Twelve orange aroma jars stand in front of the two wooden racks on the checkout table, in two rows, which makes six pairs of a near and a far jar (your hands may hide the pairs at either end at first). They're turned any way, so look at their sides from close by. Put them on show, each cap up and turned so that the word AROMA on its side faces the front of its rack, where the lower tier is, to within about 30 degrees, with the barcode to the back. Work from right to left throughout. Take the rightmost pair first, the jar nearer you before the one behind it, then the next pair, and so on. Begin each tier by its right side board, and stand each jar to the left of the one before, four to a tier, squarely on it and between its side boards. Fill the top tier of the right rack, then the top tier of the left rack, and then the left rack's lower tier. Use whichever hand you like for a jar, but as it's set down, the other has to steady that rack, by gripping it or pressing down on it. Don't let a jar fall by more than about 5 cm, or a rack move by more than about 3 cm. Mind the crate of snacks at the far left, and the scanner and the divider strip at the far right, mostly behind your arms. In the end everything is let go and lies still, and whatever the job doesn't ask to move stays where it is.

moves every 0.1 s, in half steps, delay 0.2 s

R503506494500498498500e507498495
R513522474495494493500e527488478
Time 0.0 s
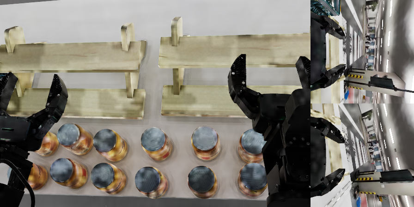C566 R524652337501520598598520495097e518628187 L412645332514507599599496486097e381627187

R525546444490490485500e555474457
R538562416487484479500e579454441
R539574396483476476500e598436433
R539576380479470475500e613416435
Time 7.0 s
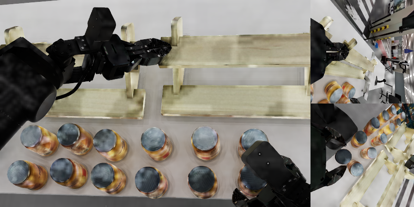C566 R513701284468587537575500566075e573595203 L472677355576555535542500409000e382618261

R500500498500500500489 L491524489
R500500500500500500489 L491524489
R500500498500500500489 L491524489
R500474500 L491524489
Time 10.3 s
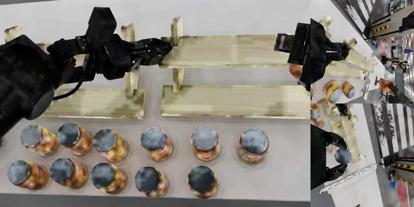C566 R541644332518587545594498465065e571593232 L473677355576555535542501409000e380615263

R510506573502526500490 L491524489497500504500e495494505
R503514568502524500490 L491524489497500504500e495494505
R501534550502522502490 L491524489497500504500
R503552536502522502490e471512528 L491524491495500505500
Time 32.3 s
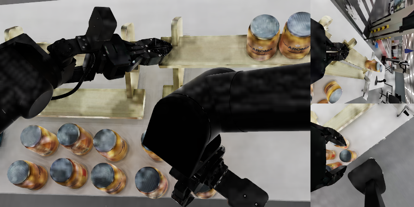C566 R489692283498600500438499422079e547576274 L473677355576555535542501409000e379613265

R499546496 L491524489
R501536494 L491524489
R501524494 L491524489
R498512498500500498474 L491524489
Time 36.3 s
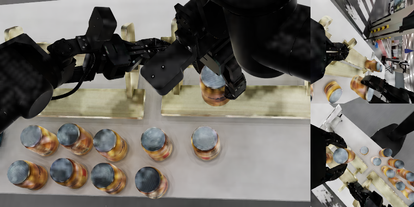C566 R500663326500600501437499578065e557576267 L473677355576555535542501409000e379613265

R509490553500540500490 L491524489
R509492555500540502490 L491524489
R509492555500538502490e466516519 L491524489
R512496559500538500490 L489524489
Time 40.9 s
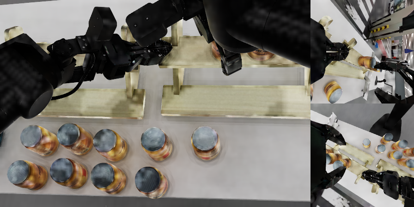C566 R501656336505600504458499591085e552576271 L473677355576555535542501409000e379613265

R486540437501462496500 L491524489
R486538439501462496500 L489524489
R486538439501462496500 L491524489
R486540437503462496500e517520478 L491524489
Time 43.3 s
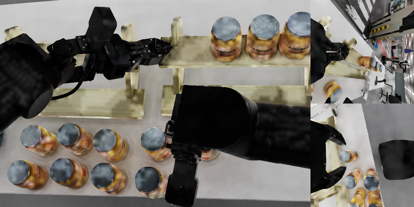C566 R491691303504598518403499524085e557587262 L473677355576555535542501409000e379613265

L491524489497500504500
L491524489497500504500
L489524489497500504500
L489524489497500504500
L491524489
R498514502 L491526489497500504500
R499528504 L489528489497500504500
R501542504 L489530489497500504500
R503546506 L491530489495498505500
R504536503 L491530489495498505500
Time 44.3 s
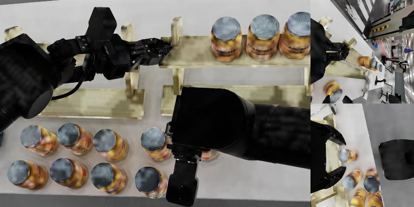C566 R491695304503598518403499524085e556588262 L473677355576555535541501409000e379613265

R504524501 L489530489495500505500
R502512502500498500467 L489530489495500505500
R500504500500498500467 L487530490495498505500
R500500500500500500472 L486530488497498506500
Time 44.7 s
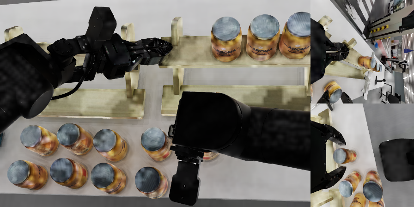C566 R491702305503598518403499524081e553591263 L473677355576554535541501409000e379613265

R500500500500500500487 L488530487497498506500
R500500502500500500489 L488530487495500505500
R500500502500500500489 L488530487495500505500
R500500500502500500489 L488530487495500505500
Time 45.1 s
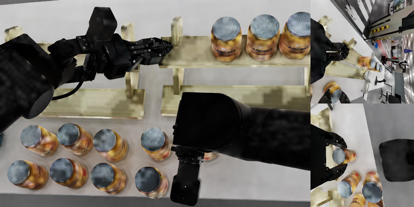C566 R492702305503598518403499523065e553591263 L473677355576554535542501409000e379613265

R500474500 L488530487495500505500
R500450500 L488530487495500505500
R501436506500488502490 L488530487495498507500
R499436508500476502490 L488530487495498507500
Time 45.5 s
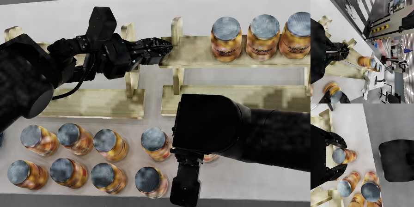C566 R492698304504598518403500523065e555589262 L473677355576554535541501409000e379613265

R501438510502468500490e520468499 L488530487495500505500
R500438512502464500490e516470500 L488530487495500505500
R498442516502464502490 L488530487495500505500
R499442520504462501490 L488530487495500505500
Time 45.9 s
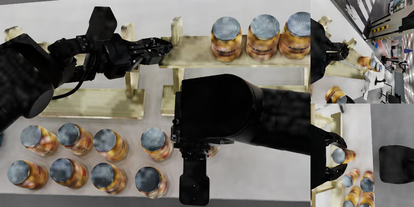C566 R492687304500599517400500501065e558582263 L473677355576554535541501409000e379613265

R501446524504462499490 L488530487495500507500
R501448526502462500490 L488530487497498506500
R500452530502464500490 L488530487497498504500
R498456533502464500490 L488530485495500505500e494496501
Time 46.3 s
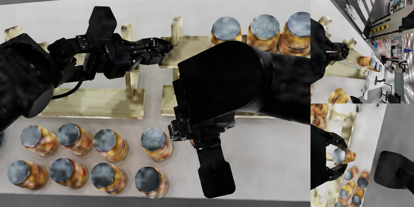C566 R491677307494598516404498474065e559576265 L473677355576554535542501409000e379613265

R497460539502462500490 L486530486495500505500e494496503
R498462543504462499490 L486530488495500507500
R496466547504464499490e477482523 L488530487495500507500
R496470545502464500490 L488530487495500507500
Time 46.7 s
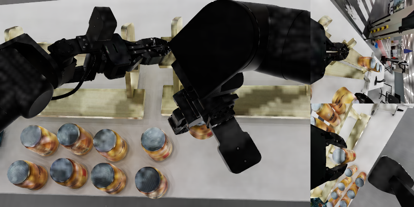C566 R491671312490598514413498451065e556570269 L473677355576554536542501409000e379612266

R494476547502464500490 L486530488497500504500
R494480547502462500490 L486530488497500504500
R494484547502462500490 L486530488495500507500
R494484547502464500490 L488530487495500507500
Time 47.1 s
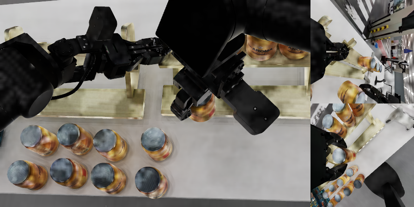C566 R490666321486598511432498427065e550566274 L473677355576554535542501409000e379612266

R494486545502464500490 L488530487495500507500
R496488545502462500490 L486530488495500505500
R496490547502462500490 L486530488495500505500
R496490547502464500490 L486530488497498506500
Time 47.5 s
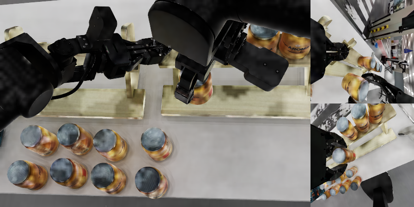C566 R489664329483598508451499413065e545562278 L473677355576554535541501409000e379612266

R496490549502464500490 L488530487497498506500
R498490549502462500490 L488530485495500505500
R501490552502462498490 L486530486495500505500
R499492553502464498490 L486530488495500505500
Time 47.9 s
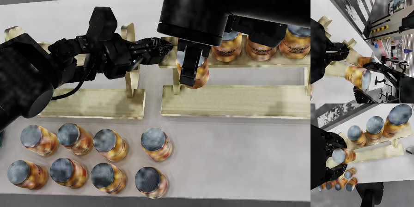C566 R487663338481598503477498403065e540558280 L473677355576554536542501409000e378612266

R497494557502464500490 L486530488495500505500
R499496557500464500490 L486530488495500505500
R503500538500480500490 L488530487495500507500
R500508530502486500490 L488530487495500507500
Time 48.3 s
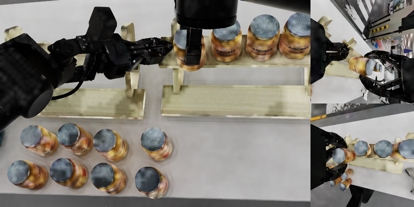C566 R486662348482598498504498400065e534558283 L473677355576554535541501409000e378612266

R495512527502482500490 L486530488495500507500
R497512527502482500490 L486530488495498505500
R500514516500492500490 L488530487495498505500
R501516508 L488530487495500505500
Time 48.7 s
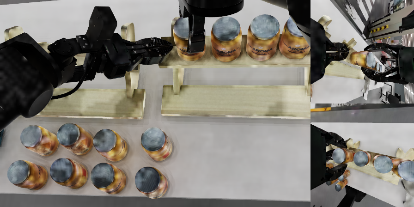C566 R486663354482598496519499402065e528562285 L473677355576554535541501409000e378612266

R498516502 L486530488497500506500e494496501
R498516500e500520498 L486530488497500506500
R498514500e502520498 L488530485497500506500
R496514501 L486530488495500505500
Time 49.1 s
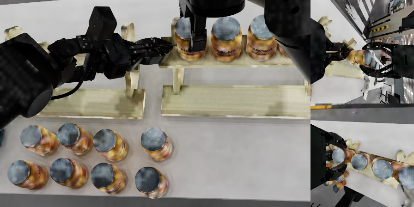C566 R486667355483599495520499402065e526565285 L473677355576554535541501409000e378612266

R500510502 L486530488495500505500
R500504502 L486530488495498505500
L486530488495498507500
L488530487495500507500
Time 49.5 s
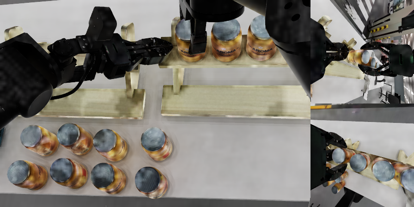C566 R486668355482598495520499402065e525567285 L473677355576554535541501409000e378611267

L488530487495500505500
L486530488495500505500
L486530488497500506500
L486530488497500506500
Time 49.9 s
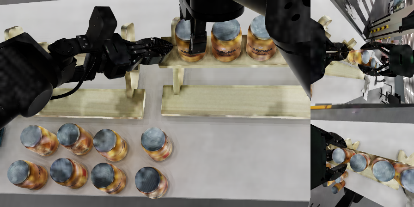C566 R486668355482598495520499402065e525567285 L473677355576554535541501409000e378611267

L486530488495500507500
R500502500500500500514 L486530488495498505500
R500502500500500500510 L486530488495498505500
R500502500500500500507 L486530488495500505500
L486530486497500506500
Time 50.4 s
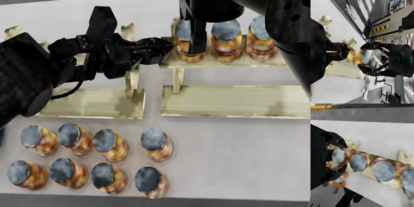C566 R486669355482598495519499402071e525567285 L473677355576554535541501409000e378611267

L486530488497500506500
L488530487495500505500
L486530488495498505500
R504472501 L486530488495498507500
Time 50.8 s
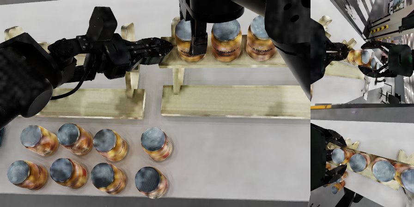C566 R486669355482598495519499402073e525567285 L473677355576554535541501409000e378611267

R508444501 L486530488495500507500
R495432505501512508500 L479506481495500505540
R476434503498524518500 L473482475495500505540
R480462499498516512500 L474476455493510511540
